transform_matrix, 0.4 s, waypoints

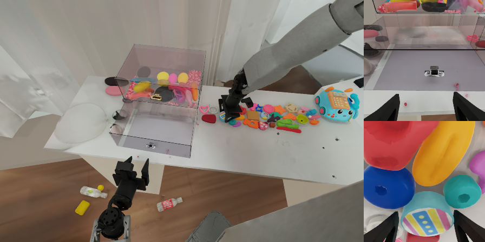R 409 -497 21, 9 15 -98, -84 55 1, 63. L 473 -58 104, 56 -79 -25, -81 -58 1, 61. Base. Head -45 55. Camera 186 4 718, 41 -39 -82, -70 -71 0
right matrix: -0.541 -0.836 0.090 0.409 -0.822 0.548 0.152 -0.497 -0.176 0.008 -0.984 0.021; gripper: 0.063
left matrix: 0.148 -0.812 0.565 0.473 -0.196 -0.584 -0.788 -0.058 0.969 0.006 -0.246 0.104; gripper: 0.061
base: 0.000 0.000 0.000
head: -0.782 0.963

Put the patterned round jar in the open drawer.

right matrix: -0.537 -0.839 0.086 0.411 -0.826 0.544 0.148 -0.497 -0.171 0.008 -0.985 0.014; gripper: 0.058
left matrix: 0.149 -0.812 0.564 0.473 -0.196 -0.583 -0.788 -0.058 0.969 0.007 -0.246 0.103; gripper: 0.063
base: 0.000 0.000 -0.003
